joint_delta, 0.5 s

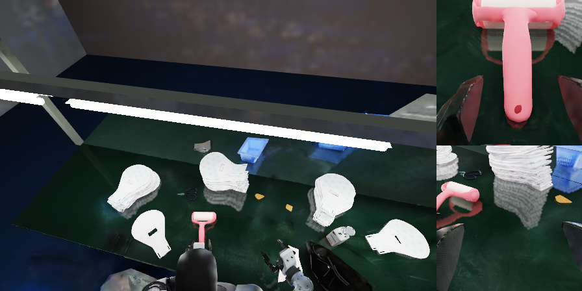R joints 20 -20 -63 -37 36 37 71, 171 -269 182, 86 43 -26, 43 -90 -6, 82. L joints -31 35 -72 -21 -46 0 72, 259 31 35, 91 -9 -41, -10 -100 0, 67. Camera -42 -60 1107, 65 -3 -76, -8 -100 -3

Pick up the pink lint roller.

L524501489559530448455433
